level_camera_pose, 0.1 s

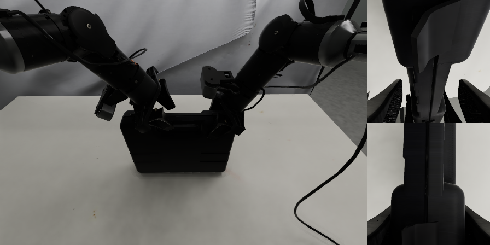R 61 301 320, -49 87 -2, 0 3 100, 52. L -43 261 317, 49 86 16, 1 -19 98, 55. Camera 489, -1 67 74, 100 2 0
R515575330451587498500503600052 L489565329549586516501481598055

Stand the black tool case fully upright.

R514574333447585501498497600012 L487572327543590507499492600055
